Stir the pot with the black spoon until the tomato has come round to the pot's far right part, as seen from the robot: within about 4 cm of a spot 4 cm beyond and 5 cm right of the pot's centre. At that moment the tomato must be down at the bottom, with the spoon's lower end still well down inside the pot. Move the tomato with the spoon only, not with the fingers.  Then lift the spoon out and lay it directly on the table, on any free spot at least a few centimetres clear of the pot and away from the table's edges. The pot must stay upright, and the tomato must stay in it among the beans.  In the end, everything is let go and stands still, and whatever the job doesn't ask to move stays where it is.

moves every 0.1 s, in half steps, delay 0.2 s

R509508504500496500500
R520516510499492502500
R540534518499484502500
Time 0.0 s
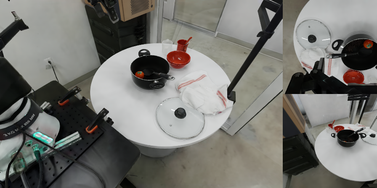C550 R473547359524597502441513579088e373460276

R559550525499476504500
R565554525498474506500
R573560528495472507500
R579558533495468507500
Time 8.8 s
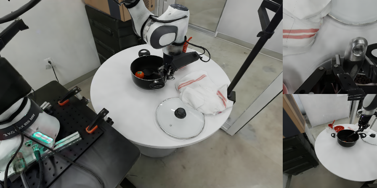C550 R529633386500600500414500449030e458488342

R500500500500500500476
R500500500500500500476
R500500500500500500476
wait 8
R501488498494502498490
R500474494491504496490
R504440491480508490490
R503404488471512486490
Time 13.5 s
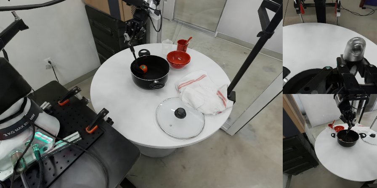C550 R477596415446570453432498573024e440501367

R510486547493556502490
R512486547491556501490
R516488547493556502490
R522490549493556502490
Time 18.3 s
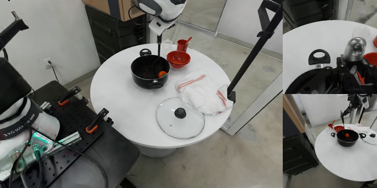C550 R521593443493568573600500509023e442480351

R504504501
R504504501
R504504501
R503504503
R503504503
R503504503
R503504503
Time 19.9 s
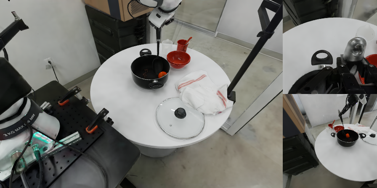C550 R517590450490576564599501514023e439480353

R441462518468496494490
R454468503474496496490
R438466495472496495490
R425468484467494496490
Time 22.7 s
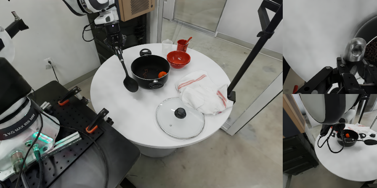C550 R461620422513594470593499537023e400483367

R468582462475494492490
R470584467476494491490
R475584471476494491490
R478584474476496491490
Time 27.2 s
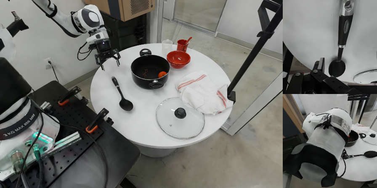C550 R449637411524582448591500542088e390498374

hold
R503506503
R503508503
R502508505
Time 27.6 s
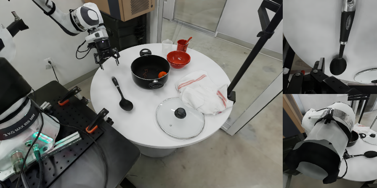C550 R449635411523582448591501542088e390496373

R502506505
R503506503
R503506503
R501506503
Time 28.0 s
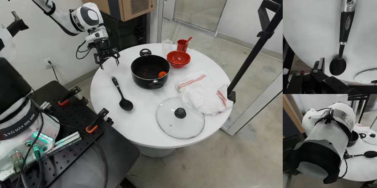C550 R449635411524582448590501543088e390496374

R501506503
R501506503
R501504503
R501504503
R500502504
R500500504
R499500504
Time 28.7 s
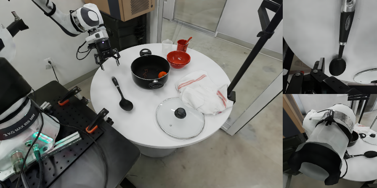C550 R449636411524582448590500543088e390496374

hold
hold
hold
hold
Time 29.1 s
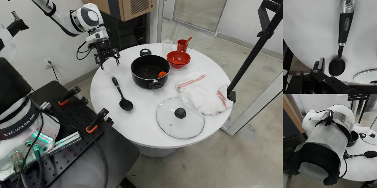C550 R449636411524582449590500543088e390496374

done
